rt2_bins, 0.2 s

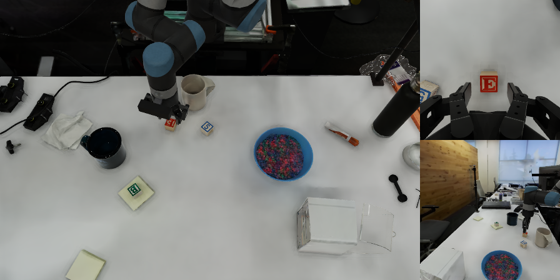R 374 -110 61, 1 0 -100, -32 -95 0, 52. Camera 964 19 1060, -45 0 -89, 0 100 0

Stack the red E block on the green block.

0 128 129 120 128 128 128 99
